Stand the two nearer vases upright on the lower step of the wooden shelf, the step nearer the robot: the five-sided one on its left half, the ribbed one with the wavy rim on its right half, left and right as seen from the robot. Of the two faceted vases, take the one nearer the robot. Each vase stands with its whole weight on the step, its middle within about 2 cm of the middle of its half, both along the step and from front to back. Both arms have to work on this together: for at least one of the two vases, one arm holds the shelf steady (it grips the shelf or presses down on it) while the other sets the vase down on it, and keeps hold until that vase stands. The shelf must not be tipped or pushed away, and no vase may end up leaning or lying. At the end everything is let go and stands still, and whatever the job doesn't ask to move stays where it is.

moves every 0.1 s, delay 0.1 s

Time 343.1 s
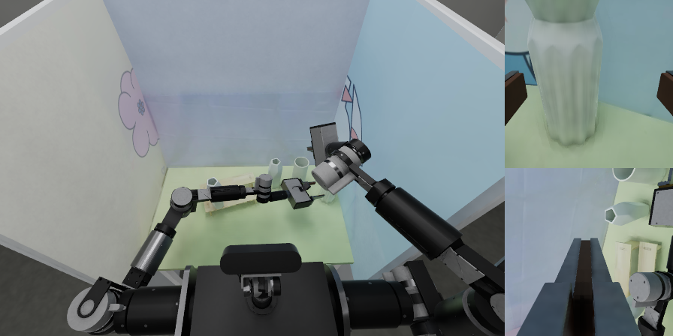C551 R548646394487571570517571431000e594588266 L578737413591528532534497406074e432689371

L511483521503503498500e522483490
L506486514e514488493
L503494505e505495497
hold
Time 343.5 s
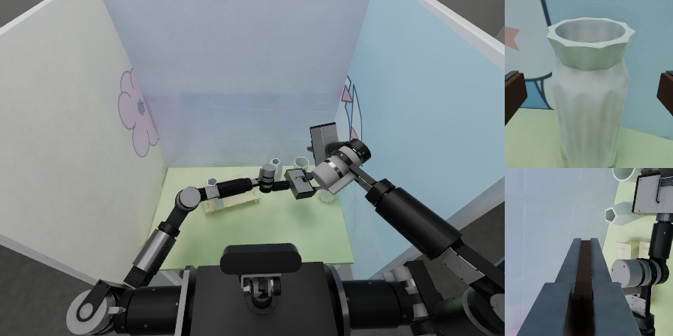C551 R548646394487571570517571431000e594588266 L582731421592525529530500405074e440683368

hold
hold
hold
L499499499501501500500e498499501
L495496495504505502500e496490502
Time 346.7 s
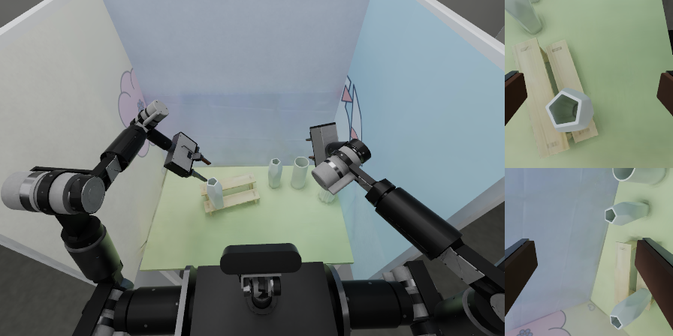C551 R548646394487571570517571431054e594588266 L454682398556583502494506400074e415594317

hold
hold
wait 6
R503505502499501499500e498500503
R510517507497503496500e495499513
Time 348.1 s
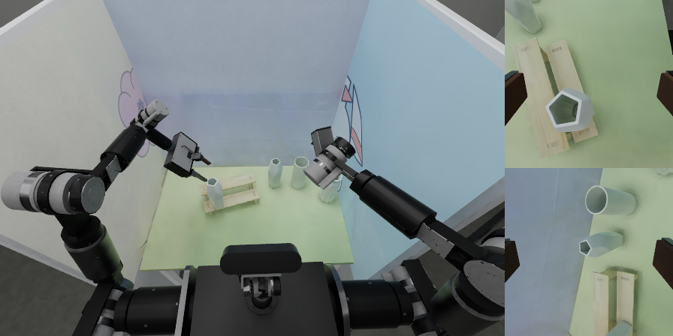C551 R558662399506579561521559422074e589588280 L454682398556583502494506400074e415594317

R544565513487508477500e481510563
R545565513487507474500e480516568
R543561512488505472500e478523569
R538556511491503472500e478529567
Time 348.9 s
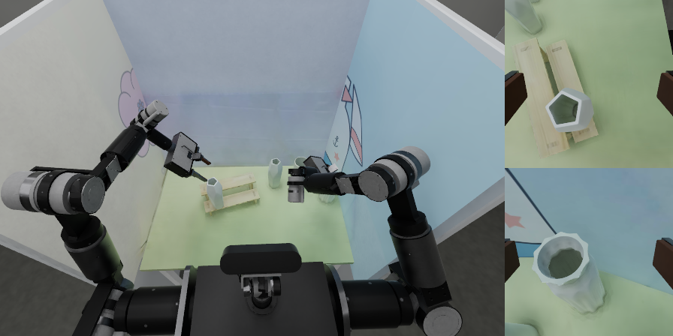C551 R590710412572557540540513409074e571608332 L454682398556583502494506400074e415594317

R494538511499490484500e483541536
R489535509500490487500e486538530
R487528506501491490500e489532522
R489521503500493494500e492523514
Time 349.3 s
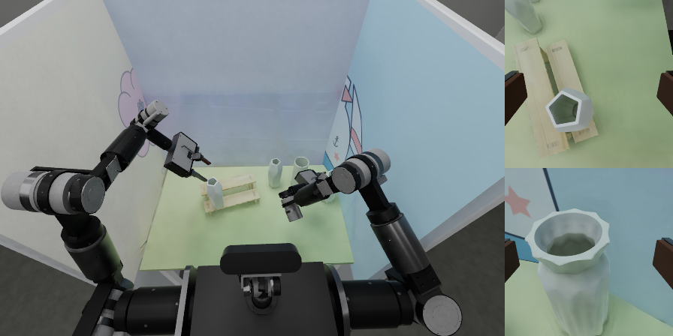C551 R588723416577540550554503416074e564623347 L454682398556583502494506400074e415594317

R493514502500495497500e496513507
R497505501e498505503
hold
hold
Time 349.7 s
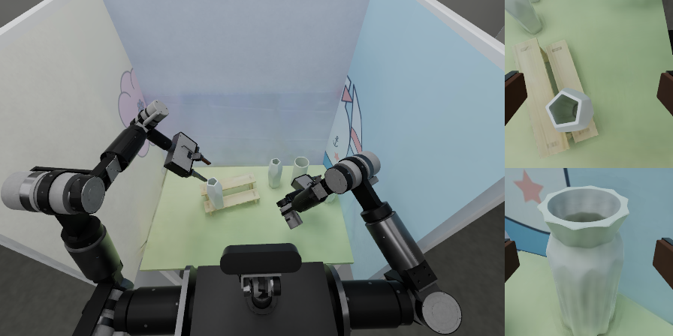C551 R585729417575535556560500420074e562630351 L454682398556583502494506400074e415594317

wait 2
R509505506e500502502
R528515521e499509506
R541519531e499513508
R535513525e499511506
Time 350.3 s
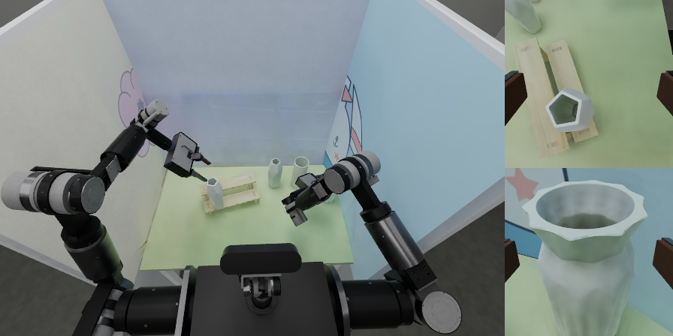C551 R593734424575535556560500420074e561632352 L454682398556583502494506400074e415594317

R514504509e499504502
R502500501
hold
hold
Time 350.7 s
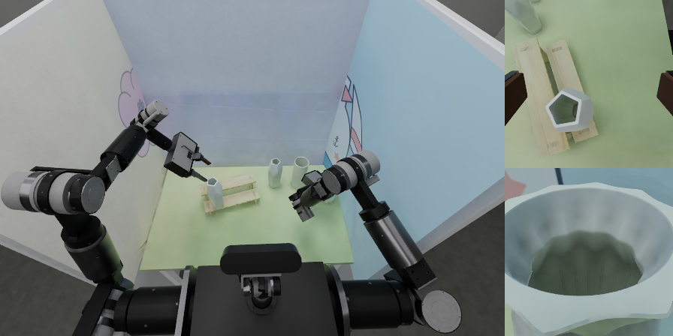C551 R599736428575535556560500420074e561635353 L454682398556583502494506400074e415594317

hold
R500500500500500500492
R500500500500500500492
R500500500500500500484
R500500500500500500484
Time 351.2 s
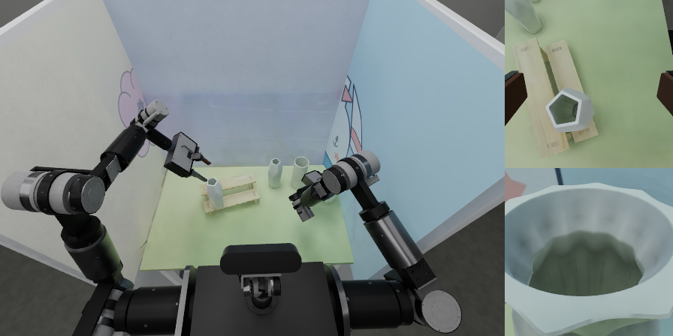C551 R599736428575535556560500420067e561635353 L454682398556583502494506400074e415594317

R500500500500500500484
R500500500500500500492
R500500500500500500492
R500500500500500500492
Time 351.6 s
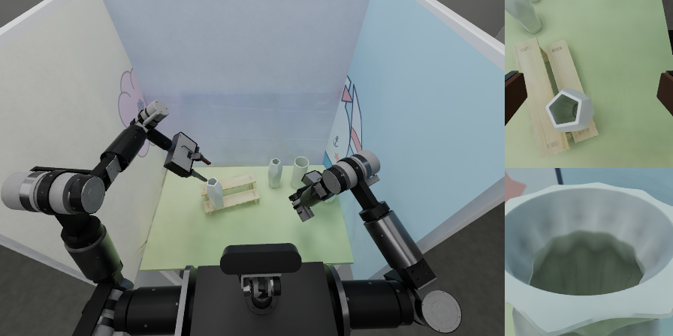C551 R599736428575535556560500420066e561634353 L454682398556583502494506400074e415594317

hold
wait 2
R497495501500498500490e502494497
R489480501501493500490e503481488
R479464499502487500490e504465475
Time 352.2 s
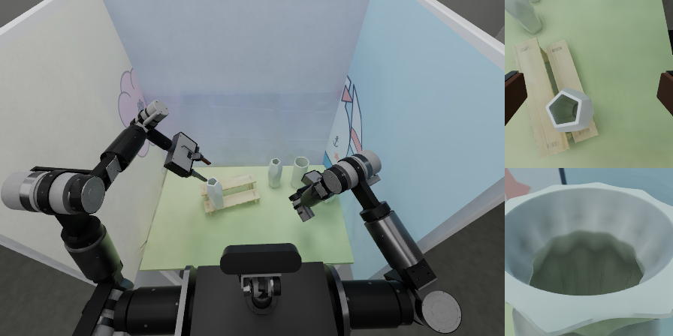C551 R597734428573535559563500422066e562632351 L454682398556583502494506400074e415594317

R469453494502481500490e506455462
R463450486501478500490e507451453
R461454478501478499490e507455449
R463462473501479499490e506464451
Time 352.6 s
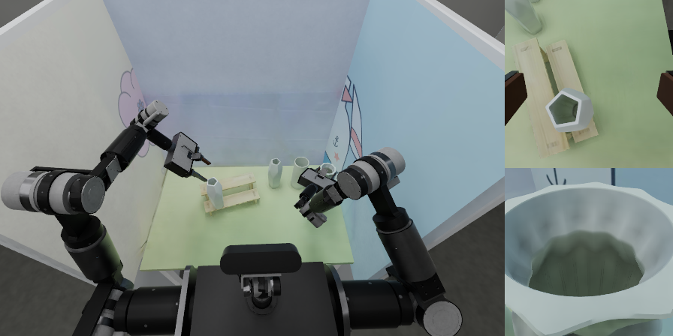C551 R583715423553534578583501444066e564615336 L454682398556583502494506400074e415594317

R468472473500483499490e505472458
R482484482501490499490e503485474
R494494494501496499490e500495491
hold
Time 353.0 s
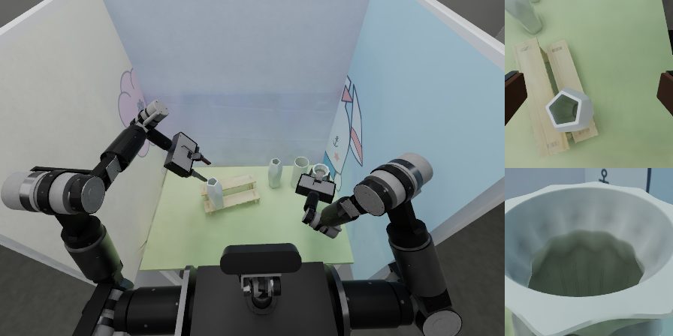C551 R572705414535532588593500463067e566604321 L454682398556583502494506400074e415594317

hold
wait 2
R494501503500498500490e501500502
R476505509499493501490e500503506
R454509517499487501490e498506511
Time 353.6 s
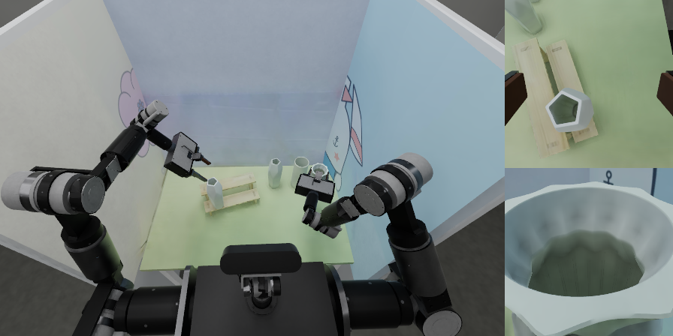C551 R569705415532532589594500466067e566605322 L454682398556583502494506400074e415594317

R436511521499482501490e497510516
R422514519498478502490e497512519
R414515515499475502490e497514522
R409515509499473501490e496517523
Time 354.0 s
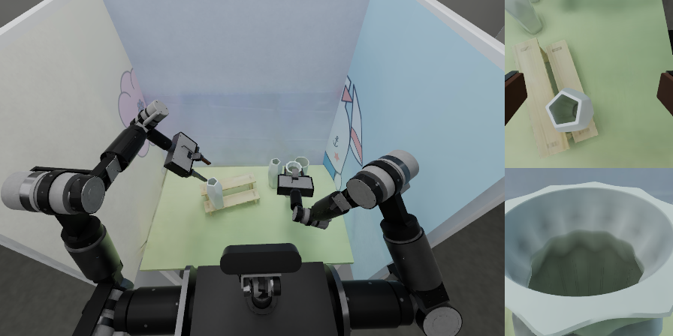C551 R538710423503534594600502496067e565609329 L454682398556583502494506400074e415594317

R413516502499474500490e496518522
R420513497500476500490e496518521
R428512492500478500490e496517519
R443509490501482500490e497515515
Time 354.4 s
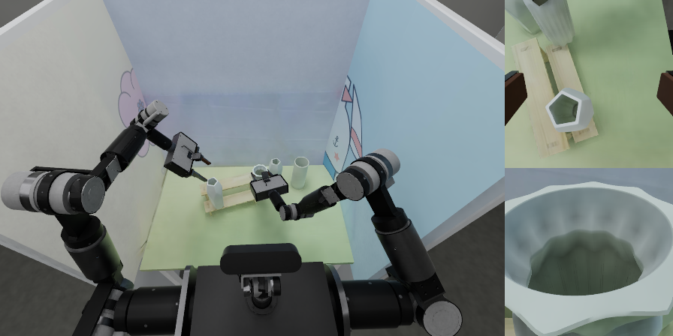C551 R501716422467535588594502535067e563616337 L454682398556583502494506400074e415594317

R458507491501486500490e497511511
R477504495500493500490e499506506
R493501498e500502503
hold
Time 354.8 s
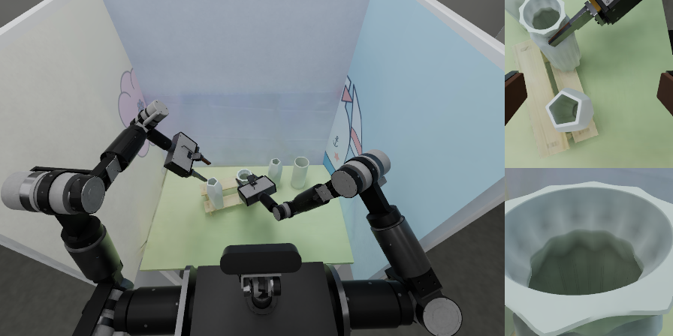C551 R486718419453534581587501550067e562620342 L454682398556583502494506400074e415594317

hold
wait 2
R499504502e501504505
R498512506499500501490e500511512
R498514507e499512512
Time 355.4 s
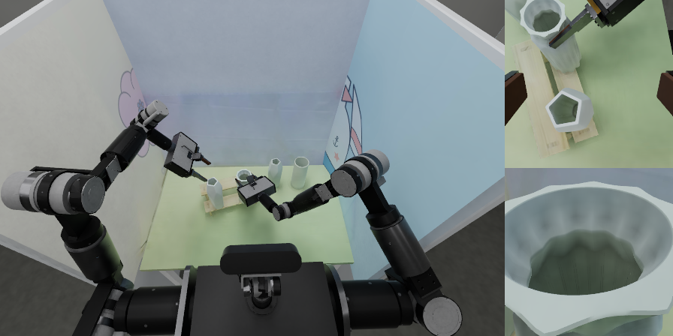C551 R485720419453534581587501550067e562621343 L454682398556583502494506400074e415594317

R499507503e499507506
hold
hold
hold
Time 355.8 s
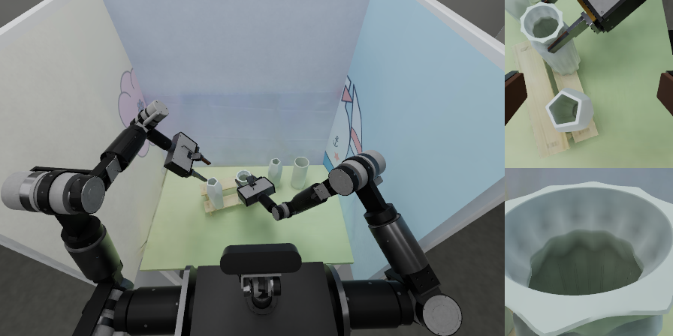C551 R485723421452534581587502550067e562624346 L454682398556583502494506400074e415594317

hold
R500501500e500501501
Re500502501
R500501500e500501501
Re500501501
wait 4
R500501500500500501514
R500501500500500501509
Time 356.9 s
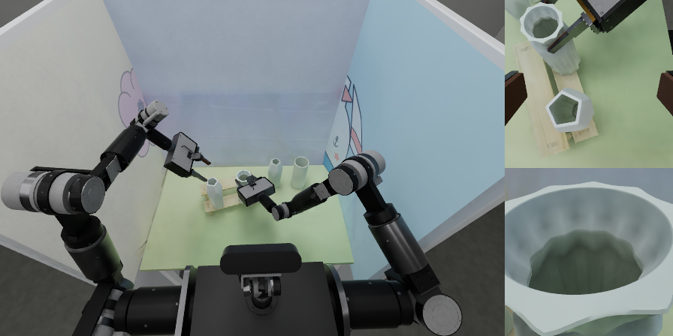C551 R485723421452534581587502550067e562624346 L454682398556583502494506400074e415594317

hold
hold
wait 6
R503496493499500499500e500493493
R512489477499501498500e500479478
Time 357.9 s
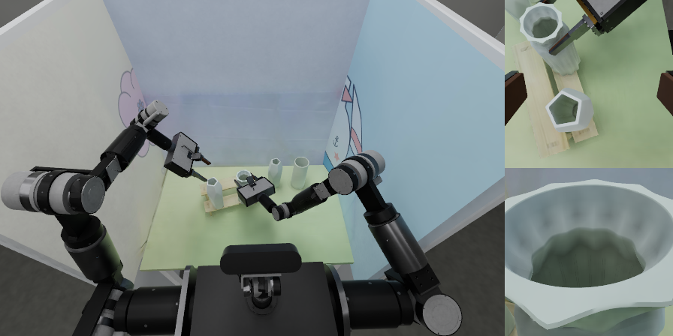C551 R485723420452534581587503550074e562623345 L454682398556583502494506400074e415594317

R522482461499502496500e500467463
R529482452498502495500e501463453
R529484457499502495500e500468454
R521490471500502496500e500481468
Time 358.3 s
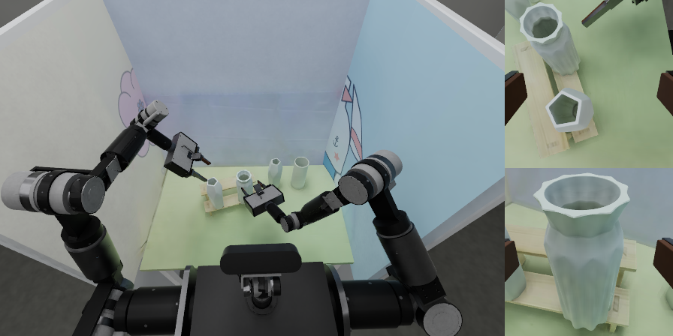C551 R496717403457539581588499547074e563612332 L454682398556583502494506400074e415594317

R508495489e500493488
hold
hold
hold
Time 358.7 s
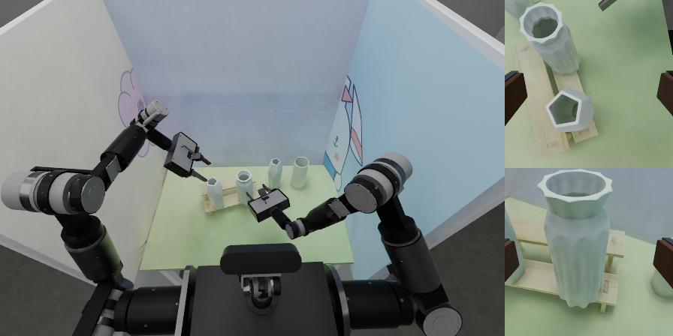C551 R500715398459540582589497546074e563608325 L454682398556583502494506400074e415594317

hold
hold
hold
hold
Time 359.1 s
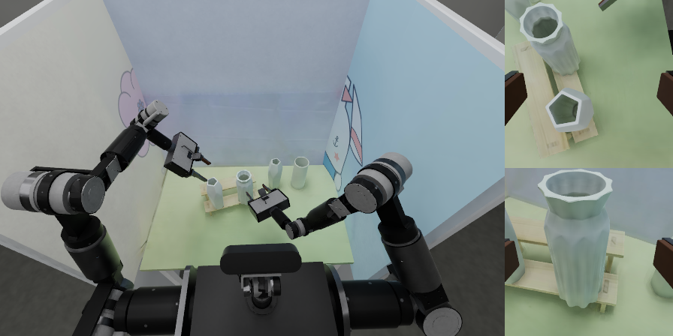C551 R500715398459540582589497546074e563608325 L454682398556583502494506400074e415594317

hold
hold
hold
hold
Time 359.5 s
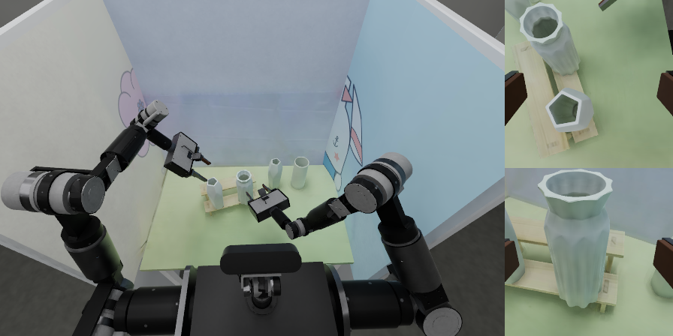C551 R500715398459540582589497546074e563608325 L454682398556583502494506400074e415594317

hold
hold
hold
hold
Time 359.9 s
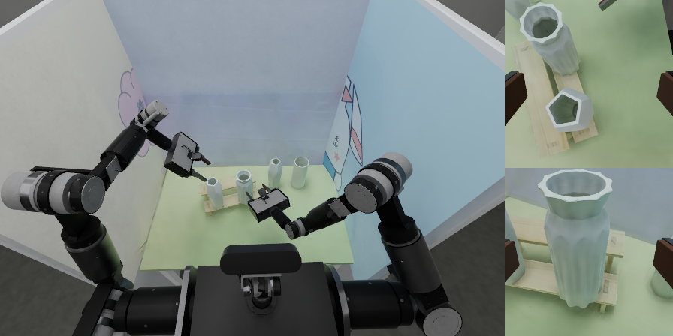C551 R500715398459540582589497546074e563608325 L454682398556583502494506400074e415594317

done
